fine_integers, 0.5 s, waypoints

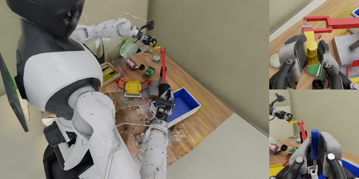R 362 -272 359, 79 53 31, 56 -83 0, 12. L 626 121 299, 59 -68 -42, -74 -67 4, 17. Camera -6 -477 919, 35 47 -81, 80 -60 0
36197,-27157,35921,-15460,-4644,-21212,1209,62606,12149,29889,21280,-9161,13261,1662

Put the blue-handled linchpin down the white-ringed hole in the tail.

37272,-26214,35041,-15130,-4425,-21442,0,62325,12832,28134,21684,-9138,12936,1124
